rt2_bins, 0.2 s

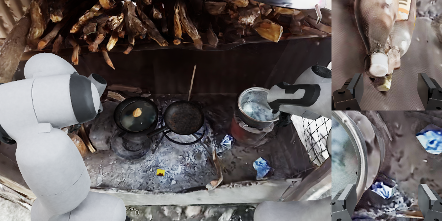R 495 -420 356, 17 0 -98, -98 0 -17, 60. L 422 575 290, -22 59 -78, -90 -44 -8, 54. Camera -123 55 1099, 64 5 -76, 8 -100 0

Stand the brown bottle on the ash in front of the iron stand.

0 128 128 128 128 128 128 74 132 138 120 128 128 128 94
